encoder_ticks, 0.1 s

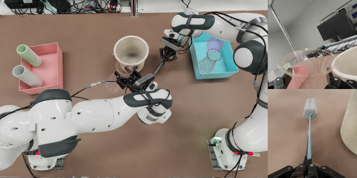R joints 8 43 16 -93 25 110 -133, 493 -185 71, -53 39 -75, 62 78 -3, 2. L joints -88 46 10 -92 62 72 -113, 356 76 240, 75 66 2, 60 -66 -45, 71. Camera -62 -14 1057, 35 2 -94, 0 -100 -2
2134,2538,2233,991,2334,3299,537,2,1047,2566,2161,1000,2756,2870,765,71

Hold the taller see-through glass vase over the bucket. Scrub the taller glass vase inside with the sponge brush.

2125,2574,2244,1000,2356,3314,510,0,1047,2566,2161,1000,2756,2870,765,30
